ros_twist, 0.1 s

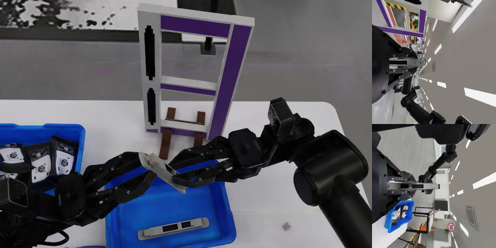R 418 -23 355, -26 96 -3, 97 26 0, 20. L 403 32 403, 24 -87 42, -97 -26 0, 27. Camera 147 8 918, 55 -8 -83, -4 -100 6

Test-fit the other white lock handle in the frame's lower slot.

right_twist: {linear: {x: 0.004, y: -0.003, z: 0.005}, angular: {x: 0.00, y: 0.00, z: 0.00}}
right_gripper: {position: 0.000}
left_twist: {linear: {x: 0.003, y: 0.002, z: 0.003}, angular: {x: -0.04, y: 0.01, z: 0.00}}
left_gripper: {position: 0.000}
